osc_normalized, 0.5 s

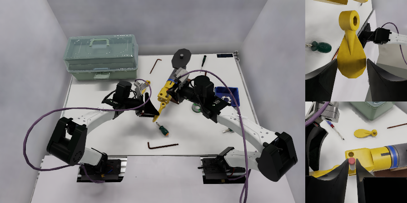R 300 -40 238, 59 76 -27, 79 -61 0, 11. L 220 29 156, 8 -91 -41, -24 -41 88, 51. Camera -167 25 946, 50 2 -87, -1 -100 -2

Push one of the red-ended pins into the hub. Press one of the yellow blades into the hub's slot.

[-0.001, -0.002, 0.005, 0.002, 0.000, 0.005, 1.00, 0.000, 0.000, 0.000, 0.000, 0.000, 0.000, 0.75]
